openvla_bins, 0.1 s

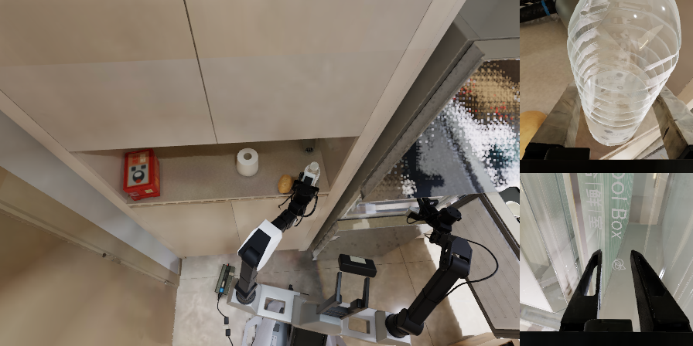R 763 109 1224, -6 -70 71, 1 -71 -70, 26. L 214 21 1093, 39 -63 67, 91 35 -21, 62. Camera 1311, 0 -51 -86

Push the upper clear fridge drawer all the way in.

128 126 129 128 128 128 64 128 129 129 128 128 128 54
